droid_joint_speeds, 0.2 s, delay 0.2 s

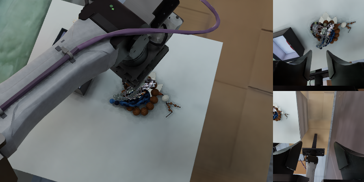R joints -10 85 110 -87 -5 -10, 272 -272 305, 47 1 -88, 2 -100 0, 87. L joints -25 109 93 -62 0 0, 339 70 108, 18 -9 -98, -43 -90 0, 38. Camera 144 -1 755, 25 7 -97, 27 -96 0

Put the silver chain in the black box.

[0.00, 0.00, 0.00, 0.00, 0.00, 0.00, 0.00, 0.02, 0.06, -0.03, 0.03, 0.01, 0.02, 0.56]
